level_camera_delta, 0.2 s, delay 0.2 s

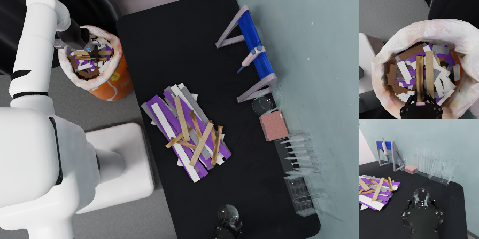R 202 1014 -223, 62 26 74, 77 0 -64, 39. L -438 1315 552, 1 100 0, 3 0 100, 19. Camera 1154, 0 99 16, 100 0 0

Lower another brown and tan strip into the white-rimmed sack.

R500500500500500500461 L501497501500500500515
